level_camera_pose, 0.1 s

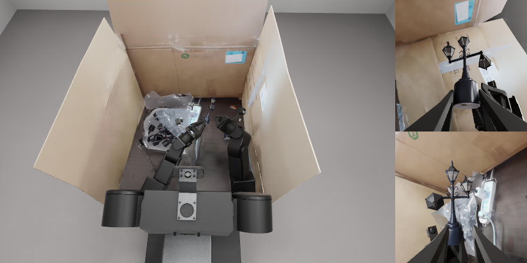R 92 947 600, -53 37 76, 62 79 5, 31. L 26 978 599, 73 -28 62, -7 -94 -34, 32. Camera 1207, -1 87 49, 100 1 0
R523737400447537576562579505031 L506744400573472562493406466032

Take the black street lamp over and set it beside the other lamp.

R523737400447537576562579505032 L509747401576474560493406467000
